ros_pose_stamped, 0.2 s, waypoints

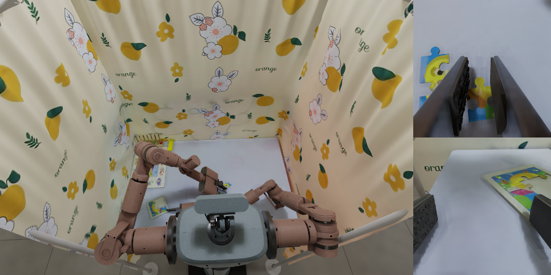R 178 265 20, 6 95 -32, 100 -7 -1, 82. L 319 -59 29, -10 -66 -75, -99 16 0, 17. Camera -164 35 1288, 57 -1 -82, -5 -100 -3
right_pose: {position: {x: 0.1779, y: 0.2655, z: 0.0204}, orientation: {x: -0.594, y: -0.552, z: -0.426, w: 0.400}}
right_gripper: {position: 0.0818}
left_pose: {position: {x: 0.3194, y: -0.0589, z: 0.0287}, orientation: {x: 0.607, y: -0.710, z: 0.232, w: 0.270}}
left_gripper: {position: 0.0170}

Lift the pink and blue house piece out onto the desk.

right_pose: {position: {x: 0.1780, y: 0.2654, z: 0.0204}, orientation: {x: -0.594, y: -0.553, z: -0.426, w: 0.400}}
left_pose: {position: {x: 0.3179, y: -0.0438, z: 0.0603}, orientation: {x: 0.588, y: -0.728, z: 0.223, w: 0.273}}
left_gripper: {position: 0.0157}
